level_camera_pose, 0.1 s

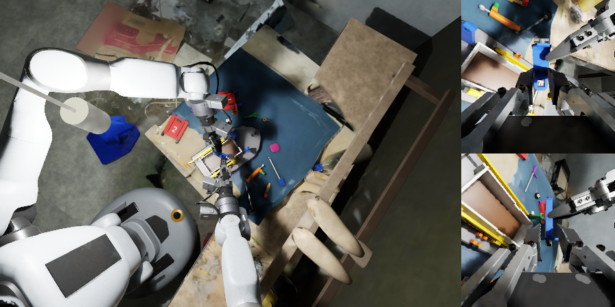R -29 910 99, -10 55 83, 12 -82 56, 24. L -41 914 125, 23 71 -67, -41 -55 -72, 20. Camera 1087, 0 99 13, 100 0 0
R493728275490555583512418556024 L490729281523571433459445428020

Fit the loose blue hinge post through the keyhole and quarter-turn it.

R493728276490555583512418556023 L490729281523571433459445427000
